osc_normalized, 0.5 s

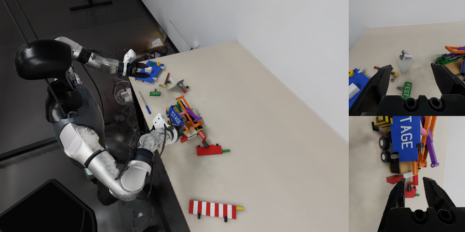R 344 -108 105, 69 38 -62, 66 2 75, 26. L 323 232 166, 93 -20 -32, -21 -98 -1, 63. Camera 117 -545 792, 26 58 -77, 92 -40 0

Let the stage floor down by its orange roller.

[0.042, 0.038, -0.051, -0.052, -0.065, 0.052, 0.36, 0.000, 0.000, 0.000, 0.000, 0.000, 0.000, -0.52]
